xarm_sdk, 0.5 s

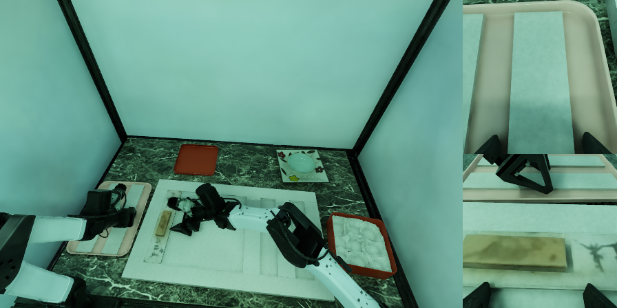R 304 198 23, 0 89 -46, 100 0 0, 80. L 314 397 18, 64 1 -77, 0 -100 0, 72. Camera -111 -31 817, 69 5 -72, 8 -100 1
right.set_servo_cartesian([304.2, 197.6, 22.9, -179.6, -62.5, 89.8])
right.set_gripper_position(718)
left.set_servo_cartesian([314.4, 397.2, 17.6, -179.7, -39.8, 0.0])
left.set_gripper_position(647)

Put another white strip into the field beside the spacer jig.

right.set_servo_cartesian([305.0, 196.2, 17.0, -179.5, -61.9, 88.7])
left.set_servo_cartesian([314.3, 397.2, 17.8, -179.9, -39.8, 0.2])
left.set_gripper_position(433)
